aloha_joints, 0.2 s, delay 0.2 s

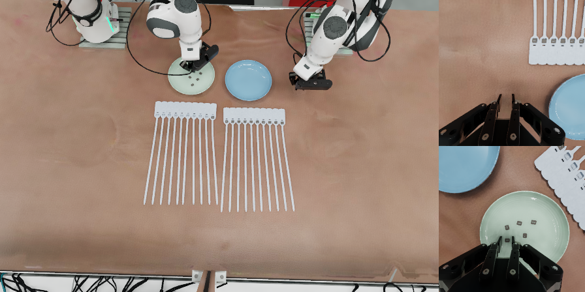R joints 36 23 27 -140 -26 159 39, 171 -84 18, -3 2 -100, 73 -68 -3, 27. L joints -20 -1 -12 -169 -4 167 -29, 269 359 41, -1 0 -100, -1 -100 0, 27. Camera 860 20 1022, -31 1 -95, -2 100 1
[-0.340, -0.009, -0.217, -2.952, -0.070, 2.914, -0.500, 0.31, 0.636, 0.396, 0.470, -2.448, -0.460, 2.772, 0.675, 0.31]

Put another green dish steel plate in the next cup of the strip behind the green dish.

[-0.340, -0.009, -0.217, -2.952, -0.070, 2.914, -0.500, 0.30, 0.630, 0.403, 0.475, -2.445, -0.451, 2.764, 0.665, 0.12]
